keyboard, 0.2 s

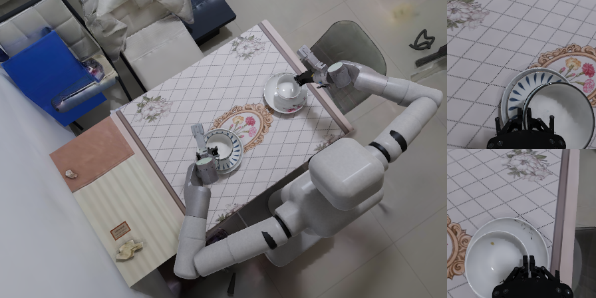R 338 1395 623, -44 83 33, 69 8 72, 4. L -64 1380 287, -5 88 48, 95 -10 29, 8. Camera 1497, 0 98 21, 100 0 0

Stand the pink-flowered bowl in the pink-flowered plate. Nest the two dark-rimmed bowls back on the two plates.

R> f10 s1 x4 L> d2 f10 w1 x8
